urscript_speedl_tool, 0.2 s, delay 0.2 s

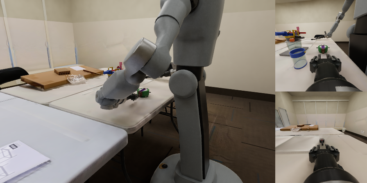R 145 348 1633, -83 26 50, 51 0 86, 32. L -11 337 1026, 43 26 86, 89 0 -45, 31. Camera 371, 0 29 96, 100 0 0

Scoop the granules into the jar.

speedl(in_tool([0.001, 0.004, 0.036, -0.01, 0.01, 0.01]), a=5) # right
rq_move(175) # right
speedl(in_tool([0.000, 0.000, 0.000, 0.00, 0.00, 0.00]), a=5) # left
rq_move(175) # left
